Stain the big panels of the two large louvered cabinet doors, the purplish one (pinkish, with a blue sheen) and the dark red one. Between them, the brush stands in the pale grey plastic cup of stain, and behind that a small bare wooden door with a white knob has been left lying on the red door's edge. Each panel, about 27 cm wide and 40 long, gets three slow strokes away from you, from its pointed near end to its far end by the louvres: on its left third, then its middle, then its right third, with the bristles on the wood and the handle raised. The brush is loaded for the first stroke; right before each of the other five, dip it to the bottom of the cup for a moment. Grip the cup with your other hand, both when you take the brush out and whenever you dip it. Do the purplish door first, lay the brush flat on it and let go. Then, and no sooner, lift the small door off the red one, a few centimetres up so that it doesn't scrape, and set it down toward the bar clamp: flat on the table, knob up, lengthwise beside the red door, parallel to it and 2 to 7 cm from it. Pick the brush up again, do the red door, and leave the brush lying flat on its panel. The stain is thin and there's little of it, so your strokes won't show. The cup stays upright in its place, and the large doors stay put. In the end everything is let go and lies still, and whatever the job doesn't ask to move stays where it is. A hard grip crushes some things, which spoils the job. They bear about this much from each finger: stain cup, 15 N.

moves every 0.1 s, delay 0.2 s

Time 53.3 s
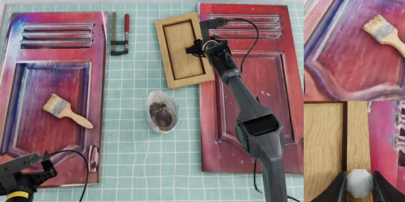C570 R542721386499573568598489514024 L410685275476565572595501531099

R503494494496500499490
R505489489492500498490
R507475493495503499490
R507461498499507501490
R502457502503512506490
R495451505508517510490
R476458499509517513490
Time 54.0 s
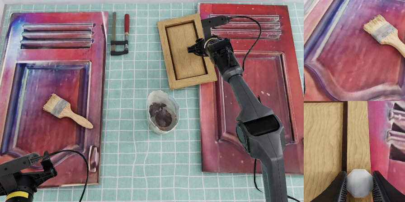C570 R545718384504578563599487510024 L410685275476565572595501531099

R457467491508514513490
R442473489509507512490
R432478489510500511490
R447490492508498508490
R464499495506498506490
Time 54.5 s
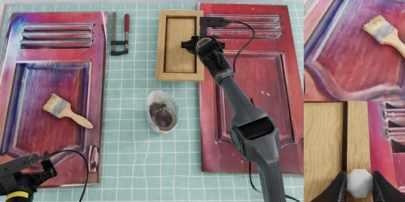C570 R534715382508574566600496493024 L410685275476565572595501531099

R484506498504500504490
R495513499502501503490
R495510500502500503490
R493504502502500503490
R493500501502500503490
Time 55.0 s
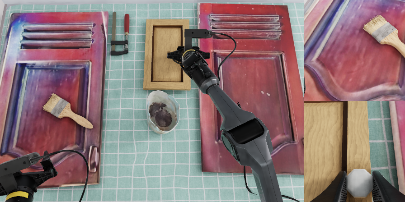C570 R528725378506574567600497495024 L410685275476565572595501531099

R496504498500500501490
R496503498
R497501498
R497500498
R497500498
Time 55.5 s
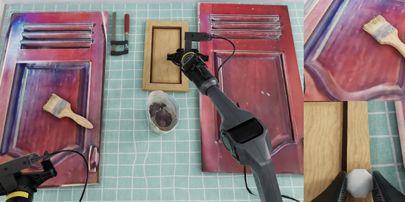C570 R527726379504574567600500494024 L410685275476565572595501531099

R497500498
R497500499
R497500499
R497500499
R497500499
R497500499
R498500499
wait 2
R500500499500500500521
R500499500500500500521
R499488497501500501517
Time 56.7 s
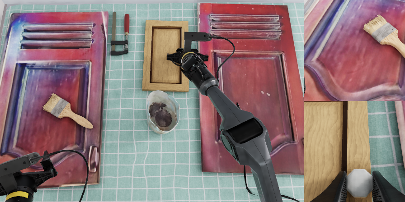C570 R527726379505574567600499494027 L410685275475565572595501531099

R498476494
R494460494503495503500
R488449494505491504500
R474445490508483505500
R462444486510477506500
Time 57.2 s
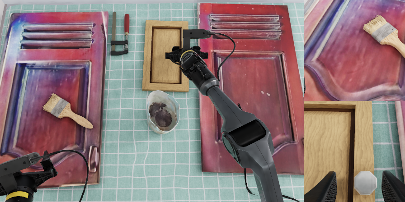C570 R524716377501571570600499500044 L410685275475565572595501531099

R453447476511474504500
R448449468512473503500
R451452462511476504500
R455454460511480505500
R452465460508483506500
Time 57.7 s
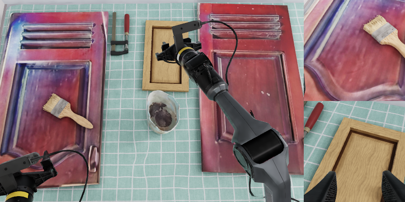C570 R506695368473561575594499535044 L410685275475565572595501531099

R450476461507486506500
R443489460505486506500
R439497458503486506500
R437500454503486505500
R436500451502486506500
